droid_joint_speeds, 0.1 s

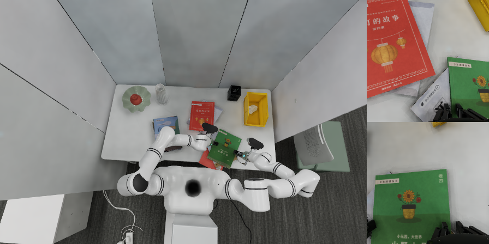R joints 8 65 -146 -103 -134 -35 252, 220 -307 24, 22 15 -96, -39 -89 -23, 18. L joints -81 -125 156 55 123 43 -251, 292 -147 31, 20 -34 -92, -38 -89 25, 11. Camera 16 49 1310, 30 1 -95, 6 -100 0

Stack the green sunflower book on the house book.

[-0.01, -0.10, 0.01, -0.10, 0.04, -0.02, 0.02, 0.69, 0.00, 0.00, 0.00, 0.00, 0.00, 0.00, 0.00, 0.80]
